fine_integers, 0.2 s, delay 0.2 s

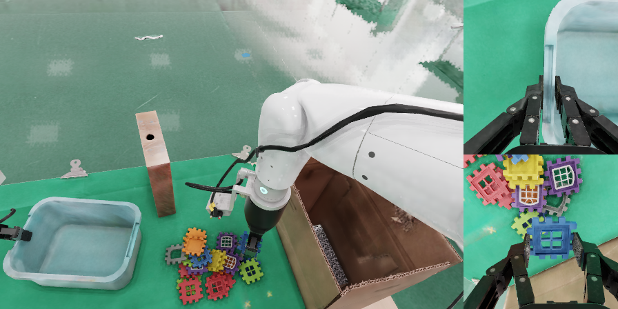R 450 -222 105, 0 -2 -100, 87 -49 1, 50. L 566 282 108, 28 -14 -95, -26 -96 7, 13. Camera 222 -55 745, 60 -22 -77, -23 -97 10
45019,-22224,10490,26933,15841,-103,4993,56596,28173,10806,29737,-3786,4590,1349

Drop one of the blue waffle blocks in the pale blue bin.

45220,-21308,11090,26906,15921,70,2488,56597,28173,10807,29737,-3789,4591,312
